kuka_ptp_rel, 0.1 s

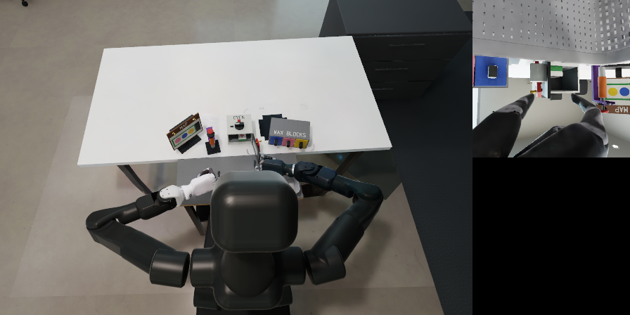R joints -55 -51 76 -4 -99 2 -25, 461 -85 95, 82 36 -45, -40 92 0, 48, tips 0 86 170, 0 151 180, -12 94 122, -29 102 125, -46 106 121. L joints -39 59 -63 -32 106 -1 1, 389 126 133, 92 -12 -37, -15 -99 -6, 43, tips -3 100 159, -3 166 162, 11 110 106, 31 106 108, 49 108 108. Camera -92 20 1174, 46 0 -89, -2 -100 -1

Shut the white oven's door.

R: GRIP(44.5)
L: PTP_REL {A1 -0.02, A2 -0.08, A3 -0.02, A4 0.00, A5 0.04, A6 -0.03, A7 -0.06}
L: GRIP(47.6)
